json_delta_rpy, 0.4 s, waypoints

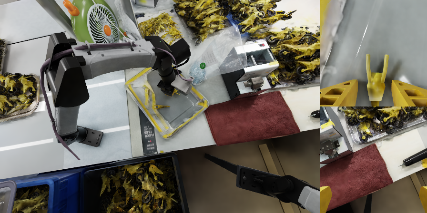R 280 -443 303, 47 -1 -88, 0 -100 1, 94. L 306 26 16, -10 -30 -95, -95 31 1, 35. Camera 78 2 540, 24 13 -96, 23 -97 -7

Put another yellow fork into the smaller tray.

{"right": {"position": {"x": 0.2, "y": 0.1, "z": 0.3}, "rotation": {"roll": 0.0, "pitch": -0.1, "yaw": 0.1}}, "left": {"position": {"x": 5.4, "y": -3.7, "z": 23.8}, "rotation": {"roll": -2.1, "pitch": -2.1, "yaw": 0.7}, "grip": 0.00}}
